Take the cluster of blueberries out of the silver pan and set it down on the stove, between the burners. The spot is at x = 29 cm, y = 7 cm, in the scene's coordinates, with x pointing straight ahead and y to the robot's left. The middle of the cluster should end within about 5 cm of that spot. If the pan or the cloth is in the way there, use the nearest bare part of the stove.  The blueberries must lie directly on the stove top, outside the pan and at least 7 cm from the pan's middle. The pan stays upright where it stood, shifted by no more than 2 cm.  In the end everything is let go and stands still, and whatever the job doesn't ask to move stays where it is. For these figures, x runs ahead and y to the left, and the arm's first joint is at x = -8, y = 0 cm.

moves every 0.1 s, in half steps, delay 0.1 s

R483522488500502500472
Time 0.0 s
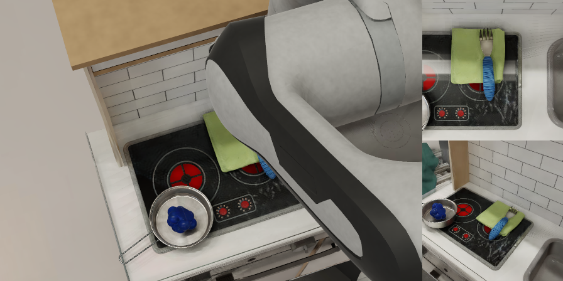C569 R521672336501600501595499531078e557586227

R465544478500504500472
R454560472500504500486
R458558475500504500508
R461552477499506502500
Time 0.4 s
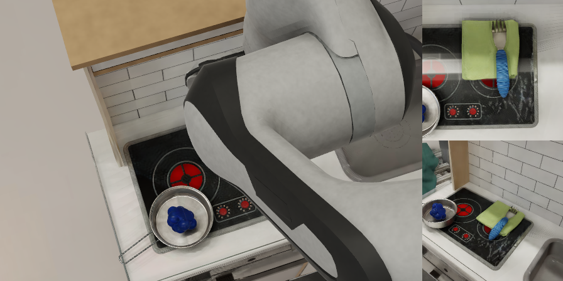C569 R514682331501600500596499528050e556585228

R475532485
R475534485
R470544484500504500500
R458562475
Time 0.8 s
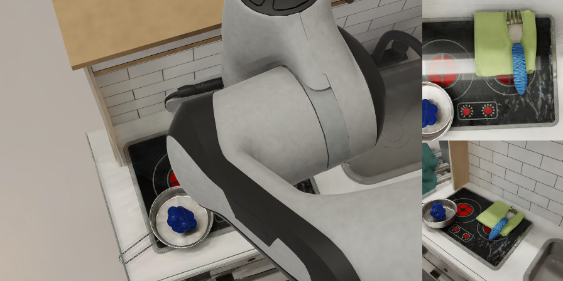C569 R508690327500600500597500526049e554584232

R473540487
R479534489499502502500
R474542483499504502500
R462564475500504500500
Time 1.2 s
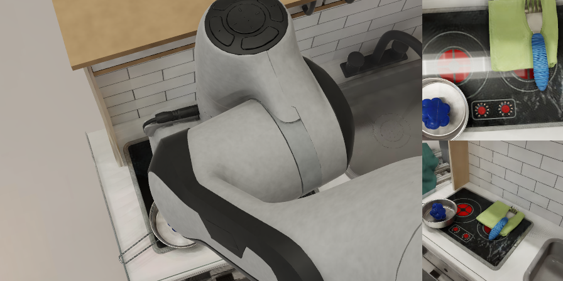C569 R502699323500600500597500524049e551581239

R475542487
R478536490500504500500
R473544487
R463566477500504500500
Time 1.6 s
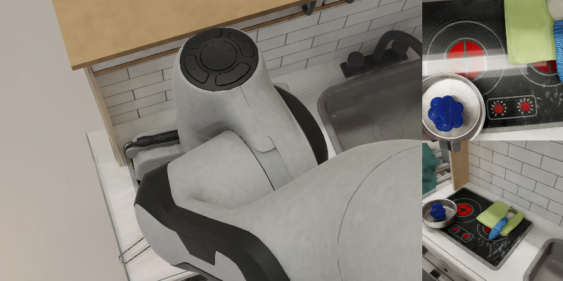C569 R496711319501600500598499522049e545580249

R477544488
R482536492
R477544488500502500500
R470564482500504500500
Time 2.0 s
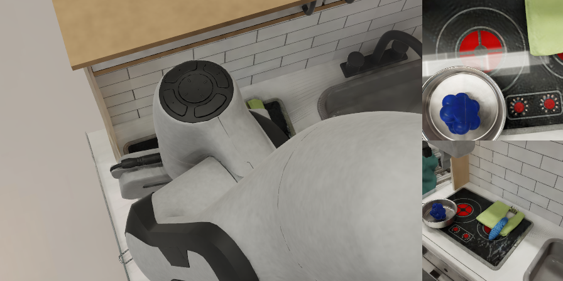C569 R492718316501600500598499520049e539580259

R480546491
R488528498
R489524494500502500500
R486534491
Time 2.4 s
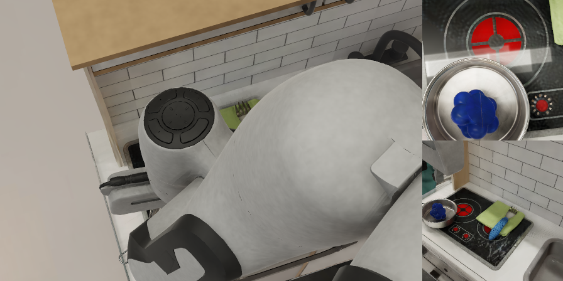C569 R488726314501600500598499518049e532581271

R491530497
R492520499
R494514498
R492514497500502500500
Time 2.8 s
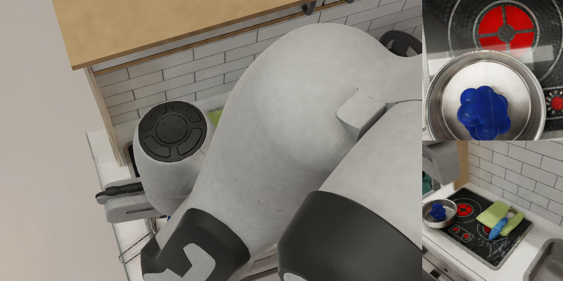C569 R487731313500600500598500518049e529584278

R494514498
R492516497
R492516497
R496510501
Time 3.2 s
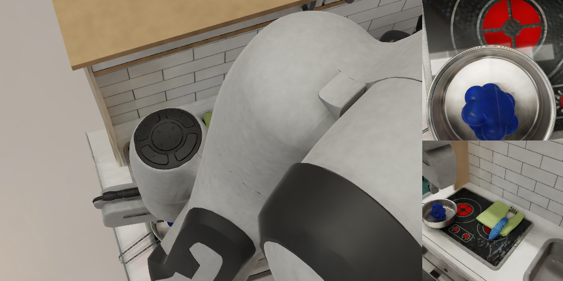C569 R486734312500600500598500517049e527585281

R499504502
hold
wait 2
R499528508
R498558518
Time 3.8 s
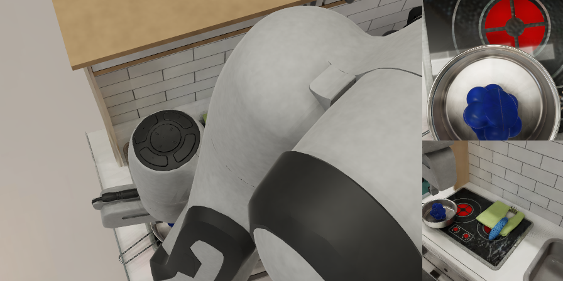C569 R486735313500600500598500517049e524587285

R497558516
R496556513
R497552509
R498548506
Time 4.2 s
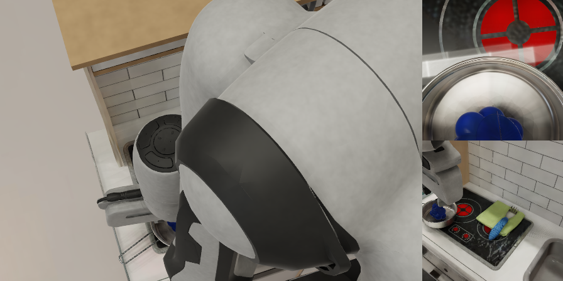C569 R485747315500600500599500517049e515595293

R496542505
R498526506
R500528500
R498532499
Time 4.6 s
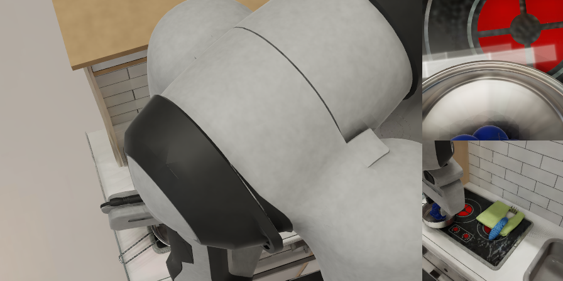C569 R485755316500600499598500517049e507601297

R499520502
R499512504
R500508500
R499508502
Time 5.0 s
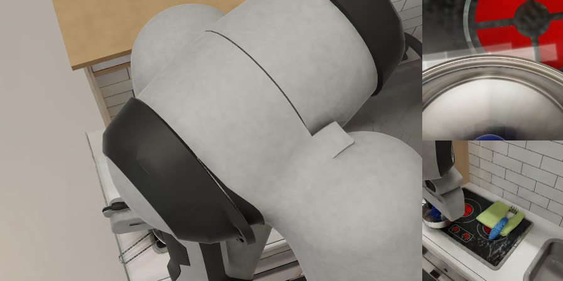C569 R485757316500600499599500517049e504604299

R500504500500502500460
R499502502500502500460
R500502500500500500460
R500502500500500500460
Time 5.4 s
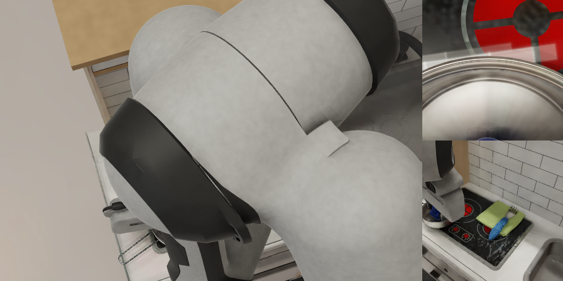C569 R485758316500600500599500517043e504605299

R500502500500500500460
R500484500
R500464500
R503438505
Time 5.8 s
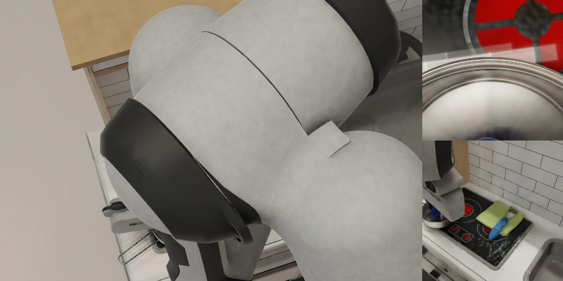C569 R485755316500600500599500517043e507602298

R508424509
R506454506
R504486499
R499508496
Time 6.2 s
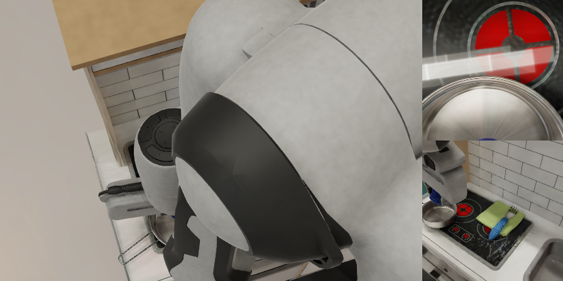C569 R486746317500600500599500517043e516594293

hold
R501496503
hold
hold
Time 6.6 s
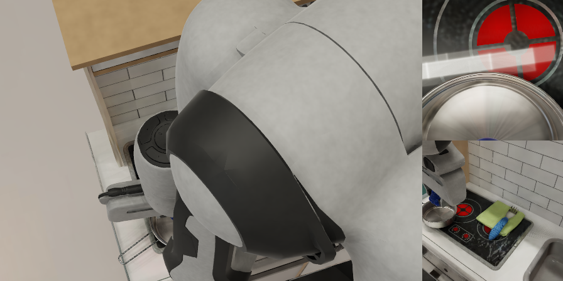C569 R485746317500600500599500517043e516594294

hold
hold
R508498526
R518494553
R526496574
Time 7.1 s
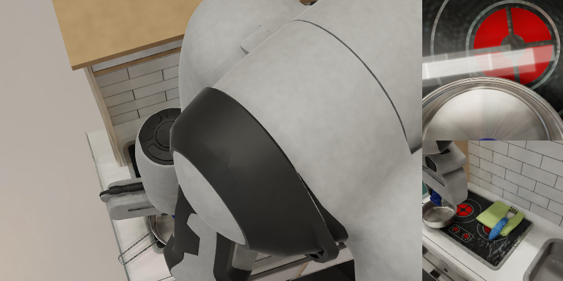C569 R487745322500600500599500516043e518594296

R527500570
R512502540
R506520532
R507530530
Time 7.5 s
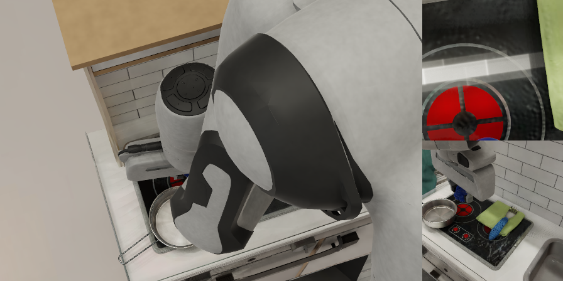C569 R491745332500600500599500517043e523596301

R509534535
R506532521
R501528504
R497528497
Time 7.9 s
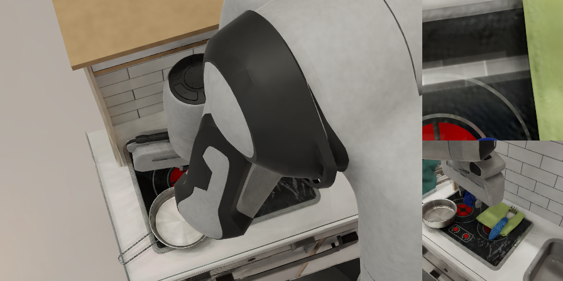C569 R493752337500600499599500517043e521600307

R497524501
R499516504
R499514502
R498516499
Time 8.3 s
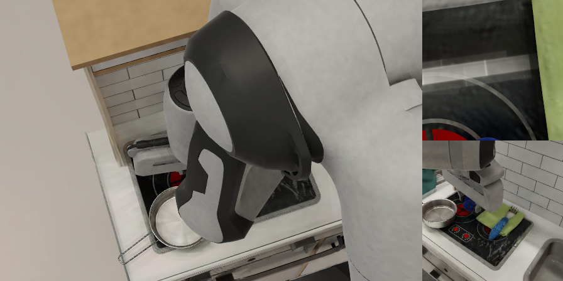C569 R493755337500600499599500517043e518604309

R498518499
R497518501
R499512502
R499506502
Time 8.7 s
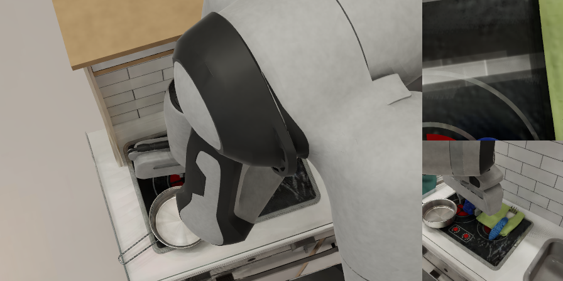C569 R493758337500600499599500517043e516606310

hold
hold
hold
hold
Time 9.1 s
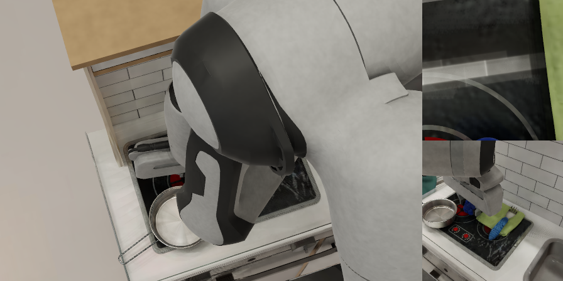C569 R493758337500600499599500517043e516606310

hold
hold
R500500500502500501514
R500500500502500501512
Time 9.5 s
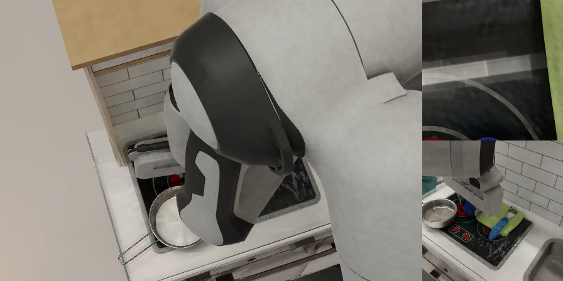C569 R493758337500600500599500517043e516606310

R501500498500500500512
hold
hold
hold
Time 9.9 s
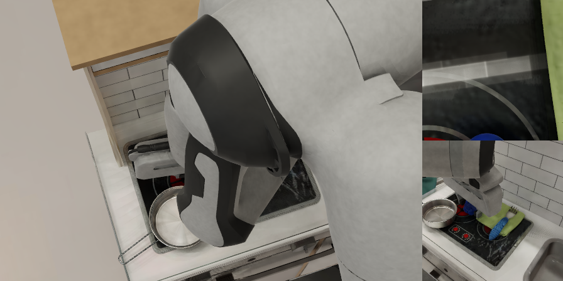C569 R493758337500600500599500517054e516606310

hold
R499476497
R501456496
R504430487
